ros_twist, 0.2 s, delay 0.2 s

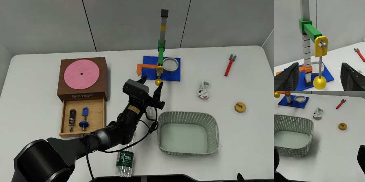R 99 -294 250, 88 8 -47, 10 -99 3, 100. L 419 -36 197, 86 -49 -15, -49 -87 2, 51. Camera 11 6 880, 48 2 -88, -2 -100 -3

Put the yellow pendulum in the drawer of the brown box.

right_twist: {linear: {x: 0.000, y: 0.000, z: 0.000}, angular: {x: 0.00, y: 0.00, z: 0.00}}
right_gripper: {position: 0.100}
left_twist: {linear: {x: 0.000, y: 0.000, z: 0.000}, angular: {x: 0.00, y: -0.01, z: 0.02}}
left_gripper: {position: 0.052}
